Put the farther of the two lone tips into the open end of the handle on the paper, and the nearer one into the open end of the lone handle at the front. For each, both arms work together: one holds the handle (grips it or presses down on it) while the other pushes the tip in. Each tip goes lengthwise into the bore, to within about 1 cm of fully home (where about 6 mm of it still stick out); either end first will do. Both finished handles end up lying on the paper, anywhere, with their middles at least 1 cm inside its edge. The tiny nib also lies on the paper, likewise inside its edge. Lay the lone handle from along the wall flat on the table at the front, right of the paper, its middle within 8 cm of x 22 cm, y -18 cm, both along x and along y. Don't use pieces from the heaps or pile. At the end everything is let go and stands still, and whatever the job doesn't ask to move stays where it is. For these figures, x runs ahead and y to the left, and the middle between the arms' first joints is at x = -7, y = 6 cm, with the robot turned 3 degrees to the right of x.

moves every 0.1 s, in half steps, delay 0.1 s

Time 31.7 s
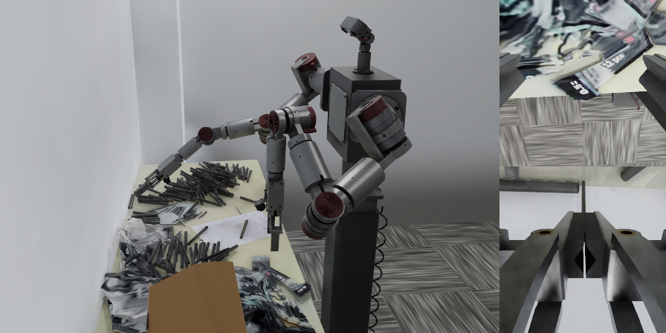C520 R389701714425560473528492404001e518641757 L516677567498600503494497600082e546631529

R496498496e497488490
R497498492
R494498495
R494502499
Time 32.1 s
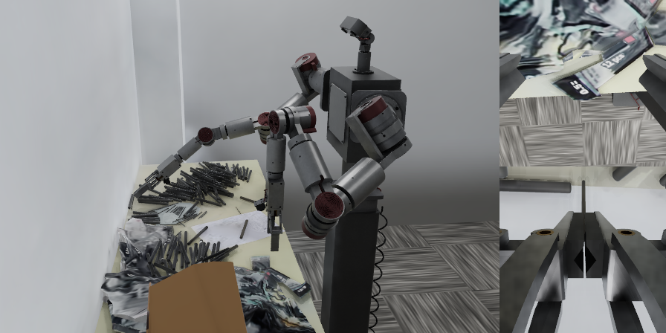C520 R389701712425560472529491405001e517639756 L516677567498600503494497600082e546631529

R494502501
R494500499
R494500499
R496500500
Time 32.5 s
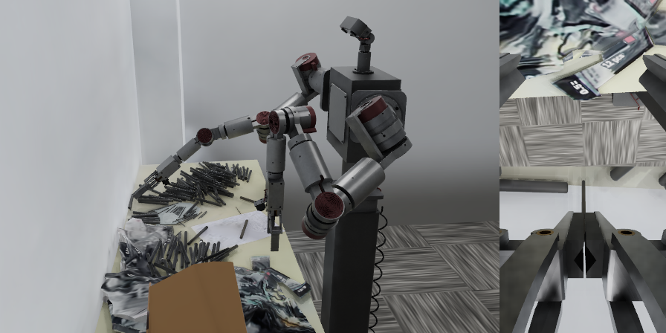C520 R388702712425560472529491405001e516639757 L516677567498600503494497600082e546631529

R498500504
R497500506
R499500506e503494490
R499500506e503494490
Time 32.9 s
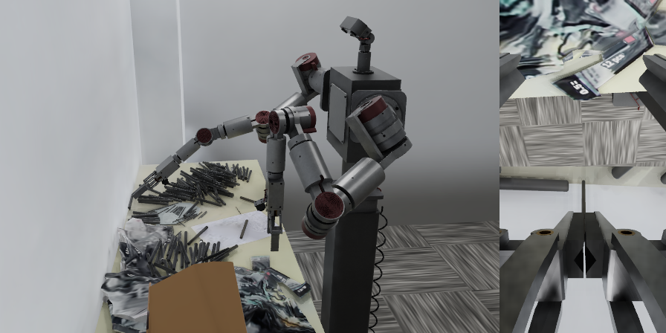C520 R387702714425560473528492404001e515638757 L516677567498600503494497600082e546631529

hold
R500500502
R500500504
R500502502
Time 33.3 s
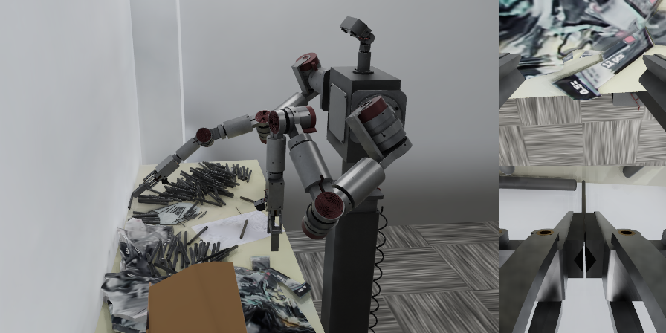C520 R387701715424559473528492404001e515638757 L516677567498600503494497600082e546631529

hold
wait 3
R499498508
R497498514
R496500518
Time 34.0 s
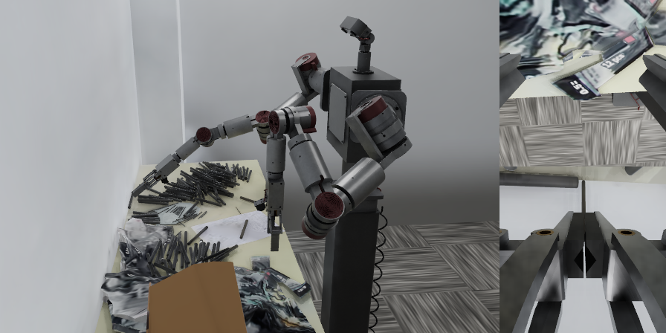C520 R387701715424559473528492404001e516638757 L516677567498600503494497600082e546631529

R498500522
R498500516
R499502512
R499502514
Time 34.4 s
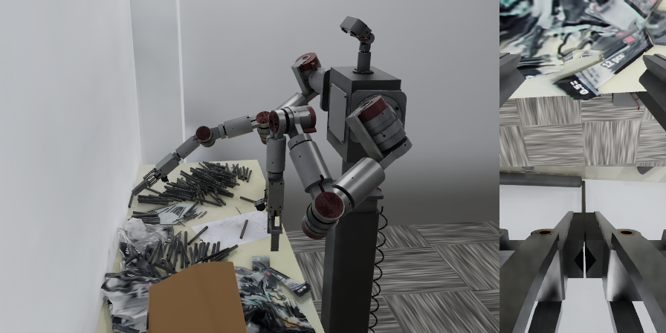C520 R387701718425559472528491404001e516639757 L516677567498600503494497600082e546631529

R498500516
R498500516
R499500514
R499502512
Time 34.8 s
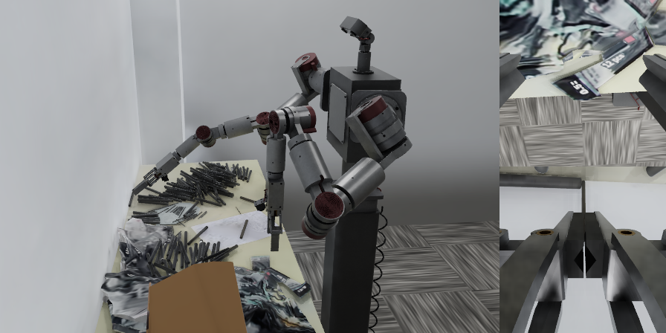C520 R386701721425560472528491404001e516640758 L516677567498600503494497600082e546631529

R499500510
R499500508e501512512
R499500506e501512514
R499504512
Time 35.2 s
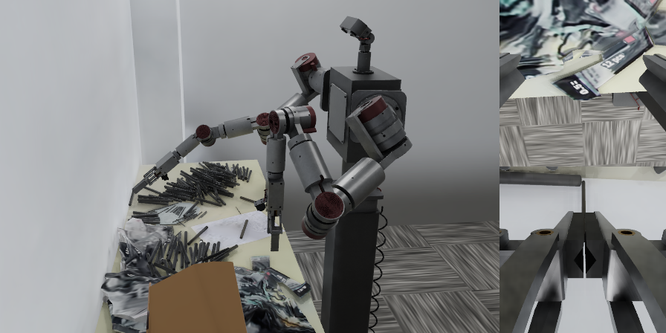C520 R386701723424559472528491404001e516641759 L516677567498600503494497600082e546631529

R499502510
R499500508
R499500506
R499500506
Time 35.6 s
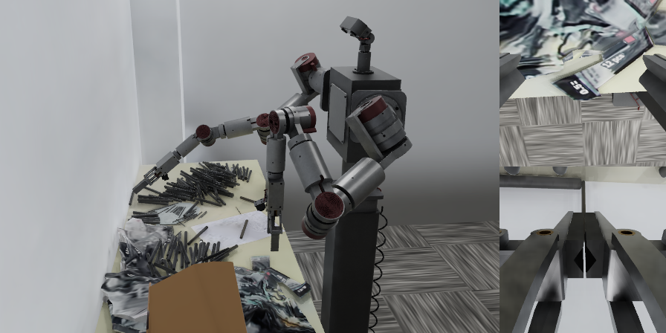C520 R386701724425560472528491404001e516642760 L516677567498600503494497600082e546631529

R499500506
R499500506
R500500504
R500500504
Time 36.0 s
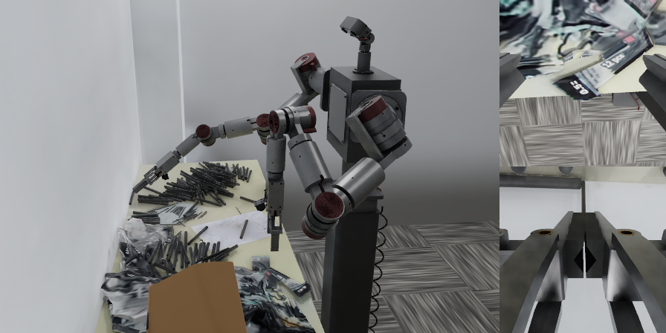C520 R386701725425560472528491404001e516642760 L516677567498600503494497600082e546631529

R499500506
R499500506
R499500506e499508512
R500500504e499508512
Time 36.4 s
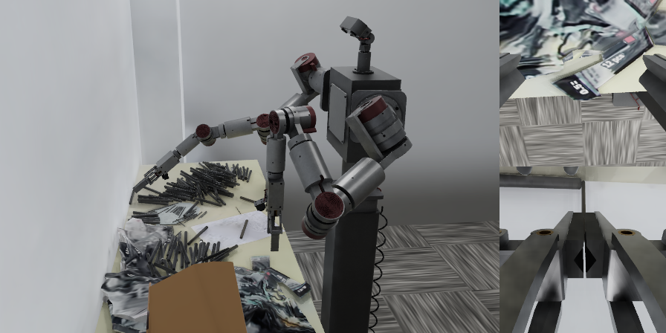C520 R385701726424559472528491404001e516643761 L516677567498600503494497600082e546631529

R497502510
R499502506
hold
hold
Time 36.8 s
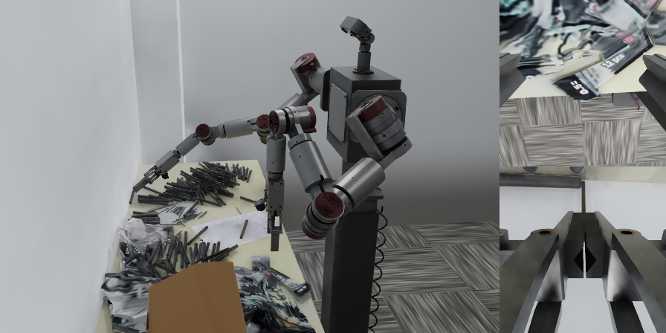C520 R385702727425560472528491404001e516644762 L516677567498600503494497600082e546631529

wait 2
R497498506
R497498514
R496498522
R497500526
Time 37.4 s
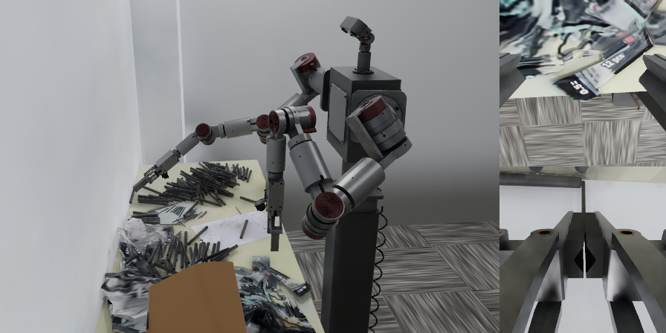C520 R385701729425560472528491404001e516644763 L516677567498600503494497600082e546631529

R497500526
R497500524
R498500516
R498502516
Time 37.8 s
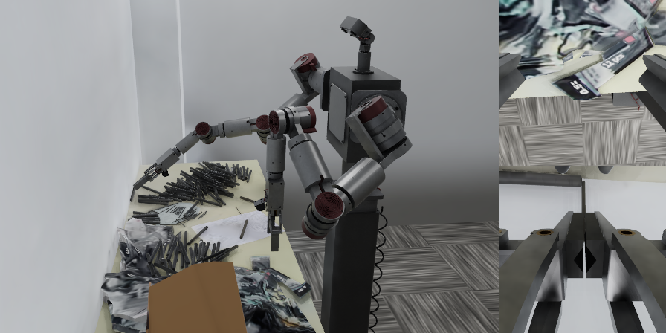C520 R385701734425560472528491404001e516645764 L516677567498600503494497600082e546631529

R498500516
R498500518
R498502516
R498502516
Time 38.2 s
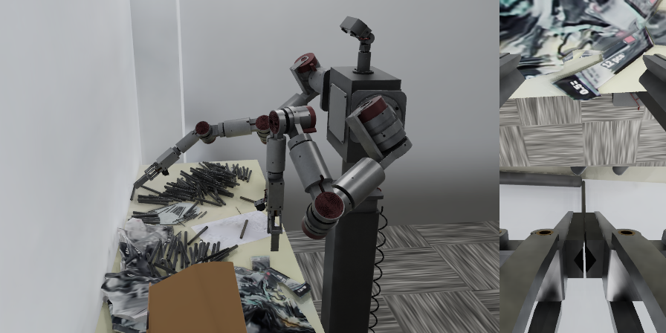C520 R384701737425560472528491404001e516645766 L516677567498600503494497600082e546631529

R499500514e499508514
R497500512
R497502512
R499500508
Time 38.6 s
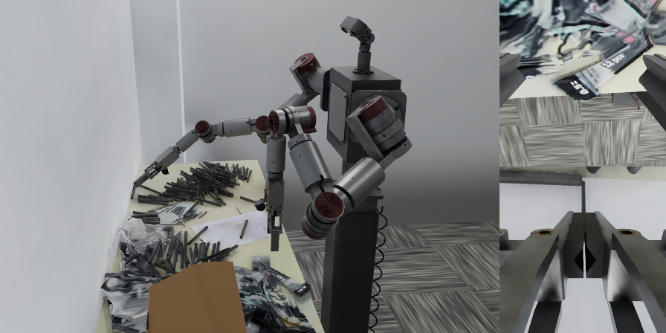C520 R383701739424559473528491404001e515646768 L516677567498600503494497600082e546631529

R499500508
R499500508
R499500508
R499500508
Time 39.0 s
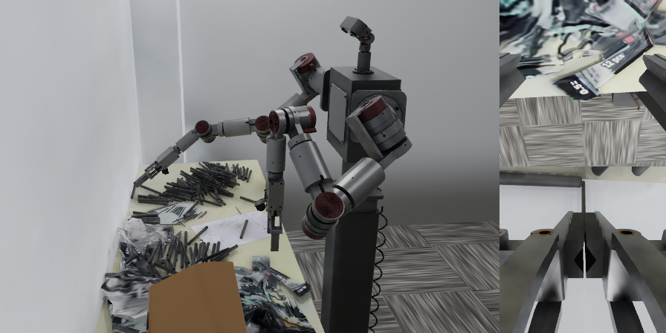C520 R384701740425560472528491404001e515646768 L516677567498600503494497600082e546631529

R499500506
R499500506
R499500506
R499500506
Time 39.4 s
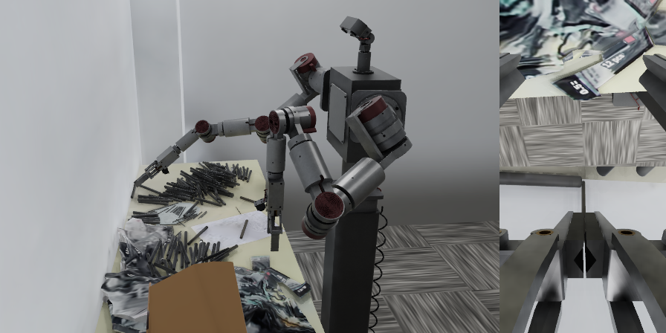C520 R384701741425560472528491404001e515647769 L516677567498600503494497600082e546631529

R499500506
R499500506
R499500506
R499500506
